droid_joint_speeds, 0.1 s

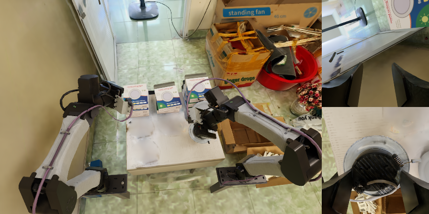R joints 28 75 51 -49 -26 -56, 196 -150 104, 1 51 -86, 100 -4 -1, 75. L joints -9 66 58 -30 17 102, 355 235 250, 70 -41 -59, -51 29 -81, 49. Camera -131 41 896, 51 -1 -86, -6 -100 -2

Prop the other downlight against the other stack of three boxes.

[-0.09, 0.21, 0.53, -0.29, -0.27, 0.13, 0.61, 0.00, 0.00, 0.00, 0.00, 0.00, 0.00, 0.45]
